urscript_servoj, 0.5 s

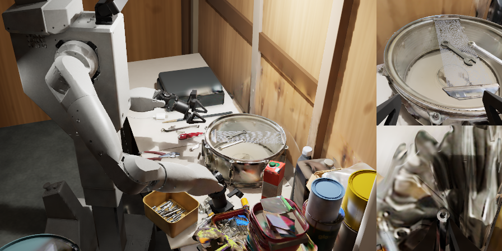R joints -54 -44 95 81 -76 -46 -19, 581 -217 18, 26 -2 -97, 59 -79 17, 13. L joints -30 4 2 -125 5 26 1, 450 240 226, 93 -2 -36, -2 -100 2, 89. Camera 580 -1529 1383, -10 82 -56, 99 12 0
servoj([-0.9496, -0.7695, 1.6622, 1.4146, -1.3258, -0.8053, -0.3283]) # right
rq_move(217) # right
servoj([-0.5265, 0.0626, 0.0320, -2.1814, 0.0797, 0.4485, 0.0165]) # left
rq_move(3) # left

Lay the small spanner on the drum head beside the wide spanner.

servoj([-0.9594, -0.7798, 1.6498, 1.4430, -1.3421, -0.8280, -0.3466]) # right
rq_move(255) # right
servoj([-0.5235, 0.0609, 0.0278, -2.1823, 0.0771, 0.4521, 0.0137]) # left
